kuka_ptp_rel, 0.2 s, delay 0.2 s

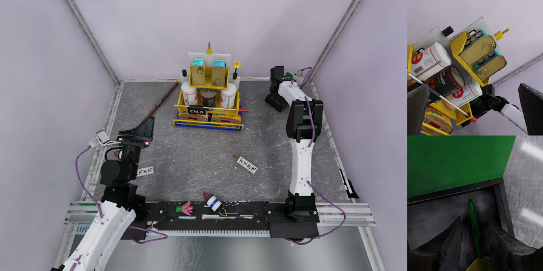R joints 1 145 121 -40 40 53, 564 -388 23, 34 -65 -68, -88 -47 0, 21. L joints -16 20 11 27 -9 -58, 255 233 301, 95 -10 29, -30 -46 84, 84. Camera -108 16 857, 49 3 -87, 1 -100 -3

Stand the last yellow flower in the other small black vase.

R: PTP_REL {A1 0.02, A2 -0.01, A3 0.17, A4 -0.55, A5 0.17, A6 0.53}
R: GRIP(21.9)
